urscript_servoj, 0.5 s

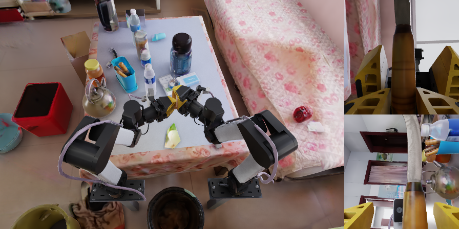R joints 27 90 25 67 -19 88, 336 1 259, 68 73 4, 5 0 -100, 60. L joints -20 87 20 68 42 -90, 298 11 246, 48 -88 1, -2 -1 100, 23. Camera -166 39 907, 53 -3 -85, -2 -100 2
servoj([0.4743, 1.5691, 0.4293, 1.1749, -0.3392, 1.5363]) # right
rq_move(93) # right
servoj([-0.3446, 1.5210, 0.3507, 1.1855, 0.7258, -1.5662]) # left
rq_move(193) # left

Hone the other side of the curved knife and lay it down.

servoj([0.4855, 1.5937, 0.4278, 1.1773, -0.3250, 1.5411]) # right
rq_move(91) # right
rq_move(255) # left
